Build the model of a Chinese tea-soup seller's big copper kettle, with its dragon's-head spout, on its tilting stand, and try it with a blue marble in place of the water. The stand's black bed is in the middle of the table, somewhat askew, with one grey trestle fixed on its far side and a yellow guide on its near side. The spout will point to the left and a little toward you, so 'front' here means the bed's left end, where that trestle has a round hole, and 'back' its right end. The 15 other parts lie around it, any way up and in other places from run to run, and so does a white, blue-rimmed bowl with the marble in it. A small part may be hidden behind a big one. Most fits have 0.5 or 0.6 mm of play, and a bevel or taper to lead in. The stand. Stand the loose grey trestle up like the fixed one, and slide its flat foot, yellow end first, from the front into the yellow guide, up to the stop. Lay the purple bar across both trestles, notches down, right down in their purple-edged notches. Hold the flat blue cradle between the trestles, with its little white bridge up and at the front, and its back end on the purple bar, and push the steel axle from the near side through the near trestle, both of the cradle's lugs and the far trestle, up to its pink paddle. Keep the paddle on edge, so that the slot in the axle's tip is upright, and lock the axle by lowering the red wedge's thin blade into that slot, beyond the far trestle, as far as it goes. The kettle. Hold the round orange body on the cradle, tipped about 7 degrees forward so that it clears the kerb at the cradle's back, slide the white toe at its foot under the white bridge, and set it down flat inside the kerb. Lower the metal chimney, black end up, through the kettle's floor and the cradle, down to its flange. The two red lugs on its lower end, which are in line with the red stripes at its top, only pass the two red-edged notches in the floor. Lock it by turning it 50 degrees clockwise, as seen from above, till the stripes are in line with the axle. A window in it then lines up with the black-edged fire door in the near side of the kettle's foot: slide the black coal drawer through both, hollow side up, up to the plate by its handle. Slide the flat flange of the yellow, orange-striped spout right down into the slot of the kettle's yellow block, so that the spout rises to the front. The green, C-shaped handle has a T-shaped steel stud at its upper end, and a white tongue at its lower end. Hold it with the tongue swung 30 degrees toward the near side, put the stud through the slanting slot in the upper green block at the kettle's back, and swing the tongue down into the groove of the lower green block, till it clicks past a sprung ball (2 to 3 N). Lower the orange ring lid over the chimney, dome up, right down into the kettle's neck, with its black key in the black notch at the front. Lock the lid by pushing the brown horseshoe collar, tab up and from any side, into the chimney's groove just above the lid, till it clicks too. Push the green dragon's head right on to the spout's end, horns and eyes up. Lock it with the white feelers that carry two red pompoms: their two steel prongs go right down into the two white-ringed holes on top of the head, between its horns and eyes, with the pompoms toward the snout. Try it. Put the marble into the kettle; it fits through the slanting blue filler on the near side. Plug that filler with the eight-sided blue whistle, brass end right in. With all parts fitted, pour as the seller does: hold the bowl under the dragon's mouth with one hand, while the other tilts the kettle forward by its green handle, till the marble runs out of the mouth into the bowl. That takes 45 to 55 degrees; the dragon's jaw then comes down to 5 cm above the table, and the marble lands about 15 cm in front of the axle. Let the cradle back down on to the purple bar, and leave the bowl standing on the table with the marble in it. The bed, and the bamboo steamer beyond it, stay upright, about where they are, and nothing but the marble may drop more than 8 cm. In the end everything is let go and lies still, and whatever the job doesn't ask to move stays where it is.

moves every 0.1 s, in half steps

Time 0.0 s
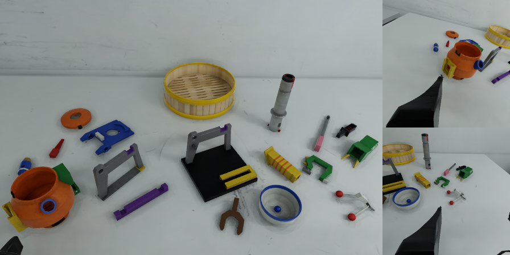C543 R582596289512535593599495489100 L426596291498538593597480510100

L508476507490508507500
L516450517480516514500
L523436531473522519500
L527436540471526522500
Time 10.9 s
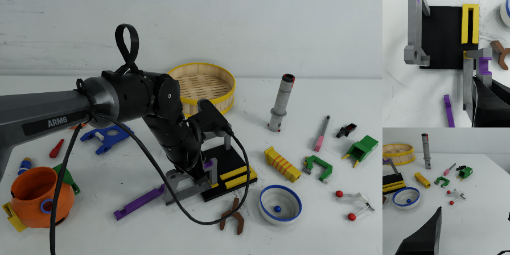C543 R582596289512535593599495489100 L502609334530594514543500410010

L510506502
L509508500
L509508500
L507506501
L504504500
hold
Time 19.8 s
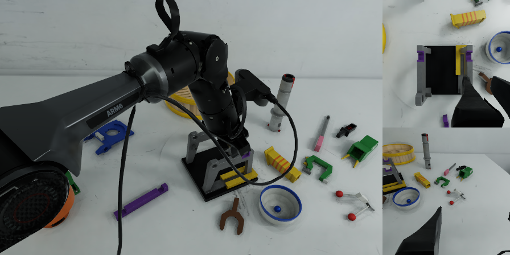C543 R582596289512535593599495489100 L517596341532593515542500409035

L415484501501488506500
L412508501499488507500
L413522498498490510500
L417528496498490510500
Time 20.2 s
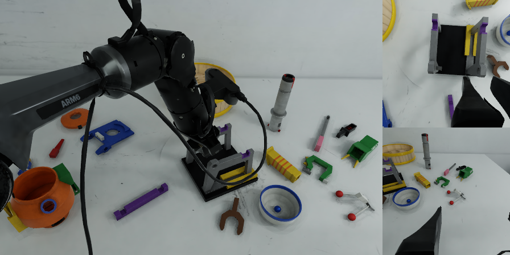C543 R582596289512535593599495489100 L505597340529594516548500412035

L417534492498490510493
L417538487495490509493
L423538485495492509500
L423540480493492510500
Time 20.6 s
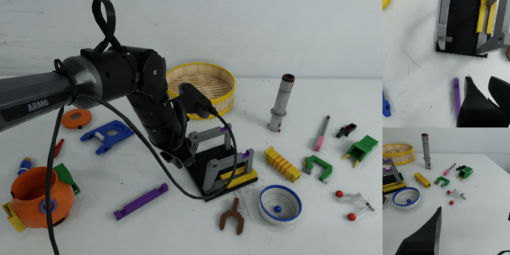C543 R582596289512535593599495489100 L491604337523596514553500415029

L426538477493492510500
L429536475495492509500
L448524482497494508500
L455518483498496505500
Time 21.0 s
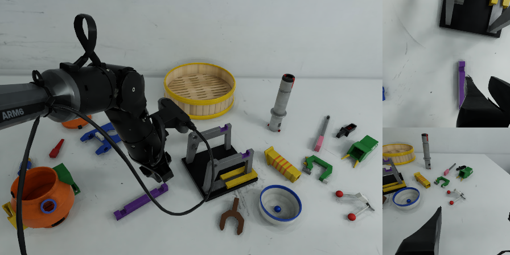C543 R582596289512535593599495489100 L482609334519597512557499418029

L458516484498496505500
L459516483498498505500
L465514485498498505500
L469510485
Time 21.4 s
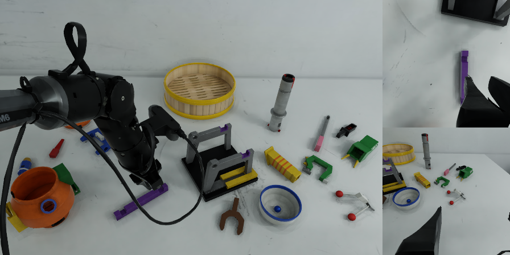C543 R582596289512535593599495489100 L478611332517598511558499418029

L473508488497498503500
L473508490
L475508489
L474508487498498505500
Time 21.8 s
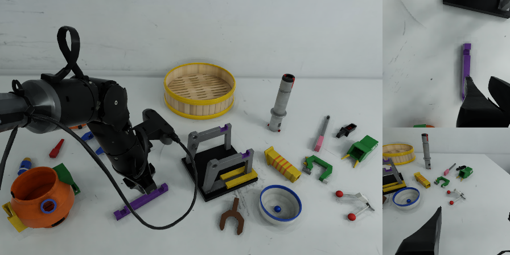C543 R582596289512535593599495489100 L475613330516598511558499419029

L477506488
L483504492
L487502495
L488500497
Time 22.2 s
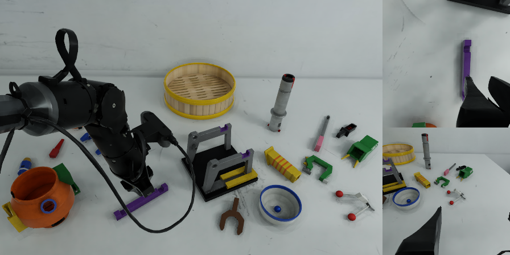C543 R582596289512535593599495489100 L474613329515598510558499419029

L488500497
L488500497
L491502495
L494502496
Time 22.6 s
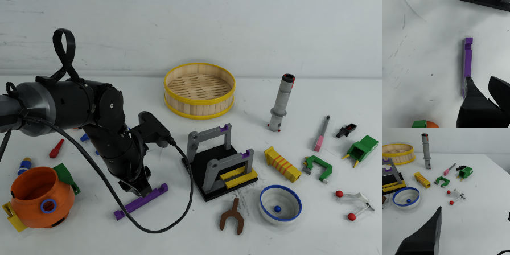C543 R582596289512535593599495489100 L473613329515598510559500419029

L497500497
hold
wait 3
L501522502
L504540505
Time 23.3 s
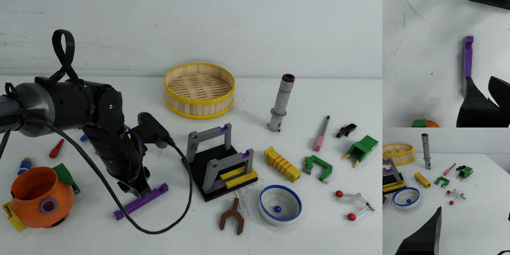C543 R582596289512535593599495489100 L473614329514598510559500419029

L503550507
L503540507
L507536506
L509532505
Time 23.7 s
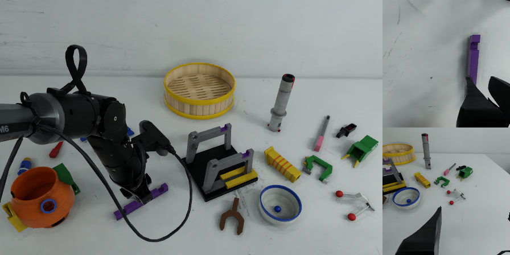C543 R582596289512535593599495489100 L472620330514598510560500420029

L509532505
L508530503
L508528503
L507522501
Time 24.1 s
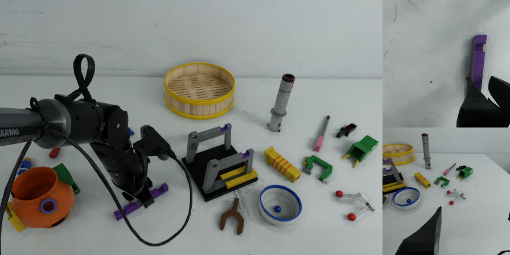C543 R582596289512535593599495489100 L473623330513599511560501420029

L507522501
L510522502
L510524502
L509518500
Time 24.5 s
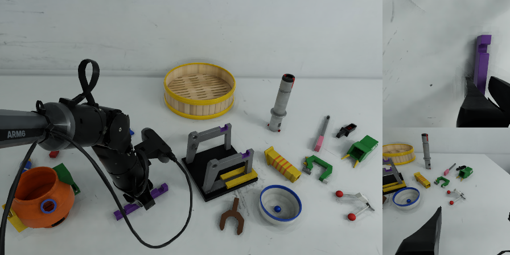C543 R582596289512535593599495489100 L473625331513599511560501420029

L508514498
L508510498
L508510498
L508510498
L508510498
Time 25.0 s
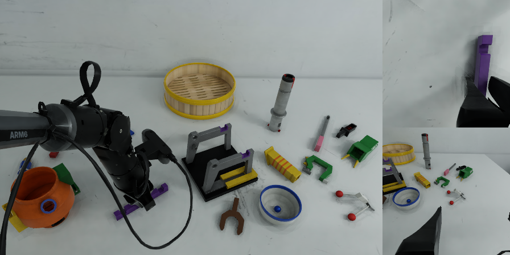C543 R582596289512535593599495489100 L473626331514599511560500420029

L508506498
L505504498
L504502498
hold
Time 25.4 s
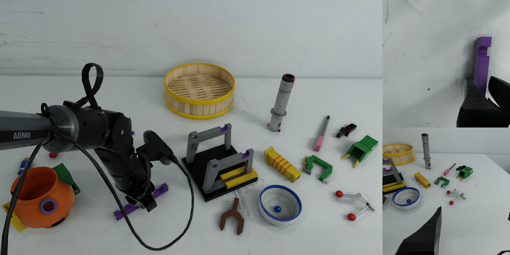C543 R582596289512535593599495489100 L474627331514598510559500420029

hold
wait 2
L500500500500498500472
L498500501500498500472
L497476499500498500487
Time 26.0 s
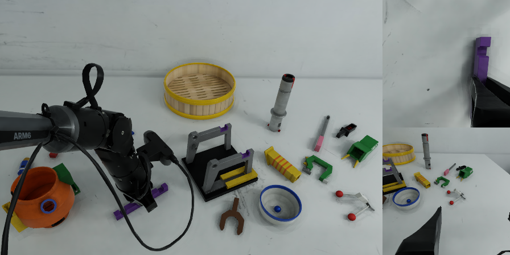C543 R582596289512535593599495489100 L474627331514598510559500420012

L497450499500500500490
L497430497500500500490
L496416502502500499490
L497438503
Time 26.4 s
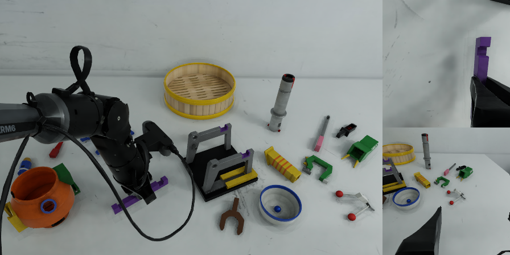C543 R582596289512535593599495489100 L474620330515598510559499419012

L495462504
L494480505
L494484507
L494484507
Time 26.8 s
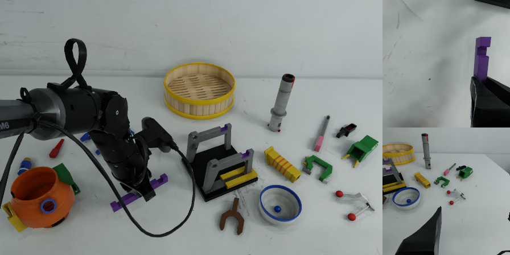C543 R582596289512535593599495489100 L474617330515598509559498419012

L494484507
L496486506
L497490503
L497496503
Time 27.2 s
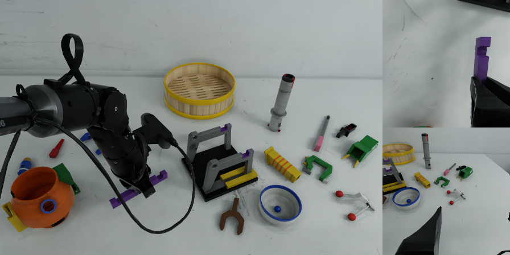C543 R582596289512535593599495489100 L474615330515598511559500419012

L498498501
hold
hold
L502504499498514501490
L505508496499530503490
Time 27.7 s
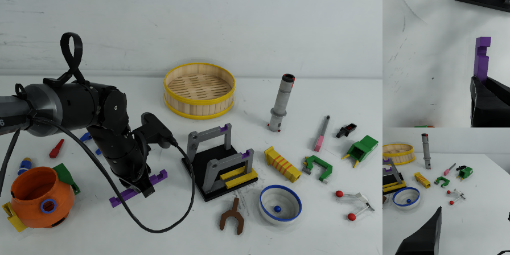C543 R582596289512535593599495489100 L474615330515598511558500419012

L506512495500544504490
L507518492499548503490
L509520491496548502490
L510520489496548502490
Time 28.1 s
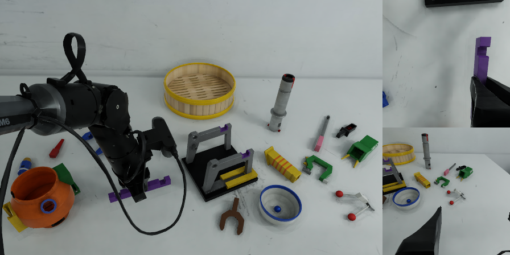C543 R582596289512535593599495489100 L474616330515599508536502407012

L510520489496548502490
L510520489497548499490
L511518491497548499490
L511518491497548499490
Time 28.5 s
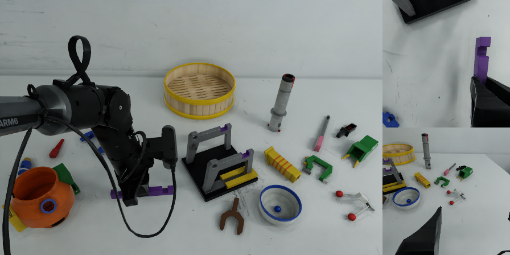C543 R582596289512535593599495489100 L475617329516599504510503401012

L510518489497548499490
L510520489497548497490
L510520489497548497490
L510520489497546497490
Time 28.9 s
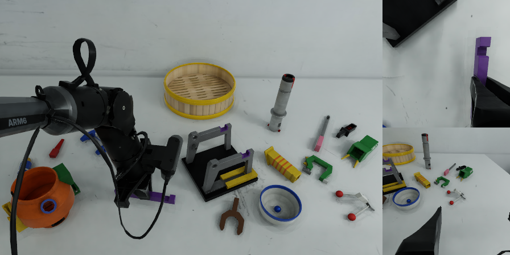C543 R582596289512535593599495489100 L477619328517599500483503402012

L507516490497532497490
L505512491497516497490
L504508494495504498490
L504508494
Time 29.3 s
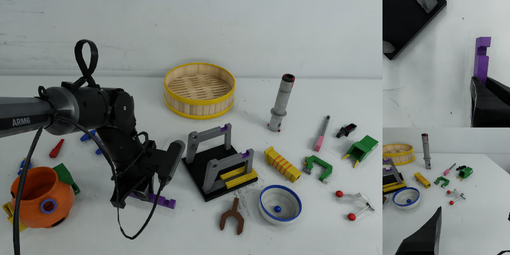C543 R582596289512535593599495489100 L477620328517598498469504405012

L504508494
L504510494
L502508495
L501504497
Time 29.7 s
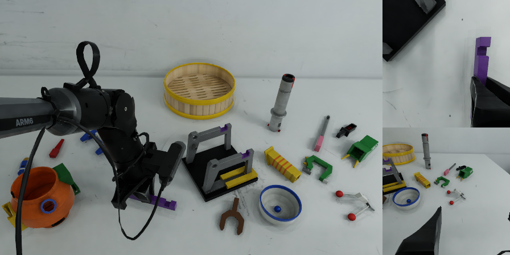C543 R582596289512535593599495489100 L478621327518598496470502405012

hold
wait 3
L502508499
L502518499
L502522499
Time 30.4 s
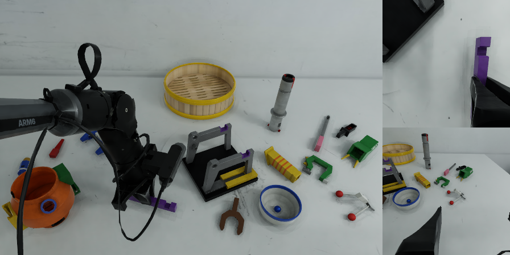C543 R582596289512535593599495489100 L478622327518598495470501405012

L503524501
L500522500503502501490
L499522498
L499524498
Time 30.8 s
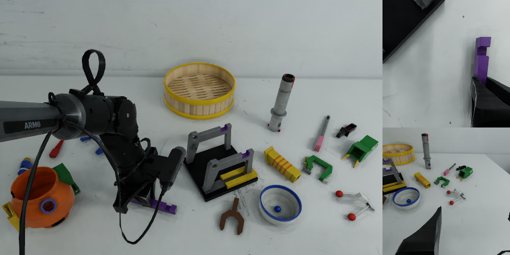C543 R582596289512535593599495489100 L478624327518598496469501405012

L499524498
L499520498
L499514498
L498508496
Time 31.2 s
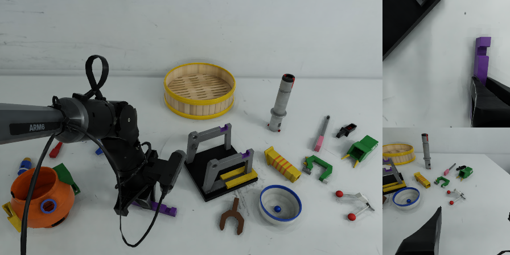C543 R582596289512535593599495489100 L478627327517598496469501405012

L498506496
L498506496
L499506498
L499506498
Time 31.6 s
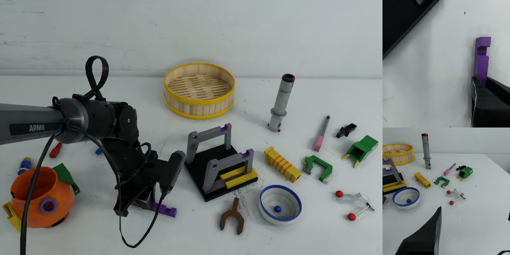C543 R582596289512535593599495489100 L477627327517598496469501405012

L499504498
L499504498
L499504498
L499504498
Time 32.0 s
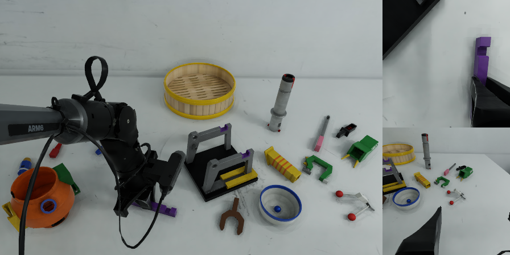C543 R582596289512535593599495489100 L477627327518598496469502405012

L499504498
L499504498
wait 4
R484476509493490499500 L499502498500500500514
R469454519486480498500 L499502498500500500510
R466448522485478496500 L499502498500500500506
R458450528482474495500 L503492503
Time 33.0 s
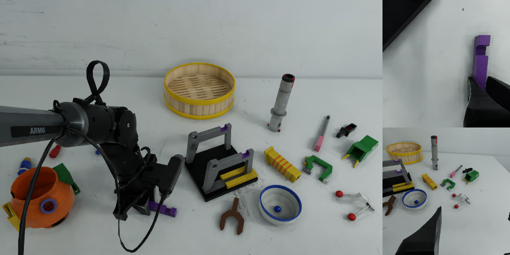C543 R579589291506539592600493497100 L477629326517598496469501405021

R450456534478470495500 L504490505
R456466529480476496500 L504492505
R452468535480476496460 L501480506
R446472540478474495460 L498470505
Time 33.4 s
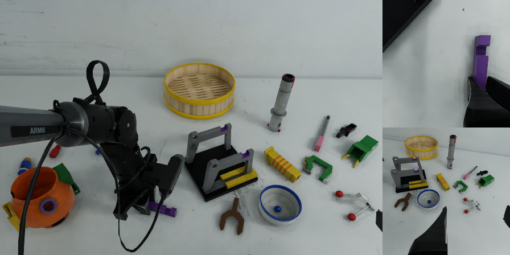C543 R572582296493548587599492513085 L477629327517598496469501405021

R451476538480478494460 L498468505
R449478538481478491462 L494458505
R443482544481476491475 L489450505
R444486541481476491491 L489450505
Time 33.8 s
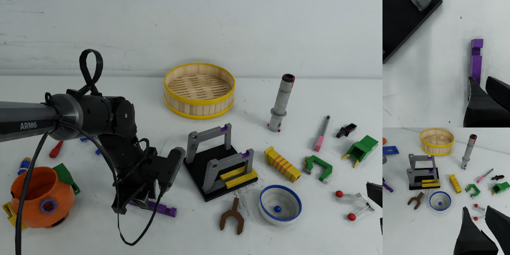C543 R563577303483558580596491528029 L477624327518598496468502405021

R439490541482474490500 L487450506
R431496542481472491500 L485450505
R431498541482474490500 L485452505
R425504539483474492500 L476452500501488497500
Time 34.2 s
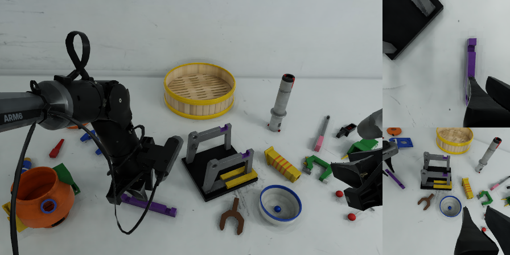C543 R552575311475566571590489542028 L477617327518598496468502405021

R423510538483474492500 L464452494503480492500
R420512537482472490500 L456454491506474489500
R445510523488482492500 L469470490502480490500
R445516519488482492500 L478474490502480490500
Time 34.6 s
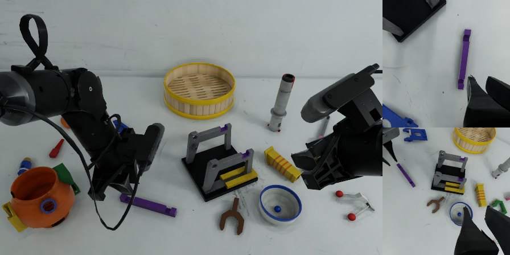C543 R539577318469574560583490556028 L470610326523597500479505402021

R437520520488480492500 L480470494504476489500
R423524524485476491500 L477464493505472487500
R441520516488482492500 L483472497504478489500
R440524512488482492500 L483474497506478489500
